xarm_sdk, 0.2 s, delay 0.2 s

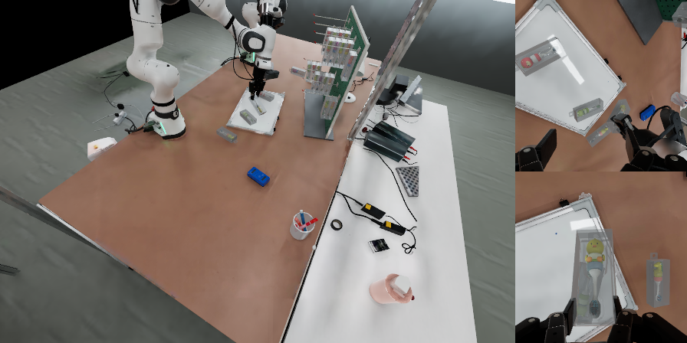R 364 -194 175, -1 -33 -95, -14 -94 33, 46. L 290 76 333, 34 -55 -76, 73 -36 58, 77. Camera 851 -1152 876, -24 55 -80, 88 47 6
right.set_servo_cartesian([364.0, -193.8, 174.8, 161.0, -2.0, -7.7])
right.set_gripper_position(433)
left.set_servo_cartesian([290.2, 76.0, 332.8, 142.6, 16.2, 51.6])
left.set_gripper_position(736)

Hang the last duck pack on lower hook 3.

right.set_servo_cartesian([342.4, -157.1, 207.7, 166.2, -5.3, 13.6])
right.set_gripper_position(46)
left.set_servo_cartesian([290.1, 76.0, 332.8, 142.6, 16.2, 51.5])
left.set_gripper_position(739)
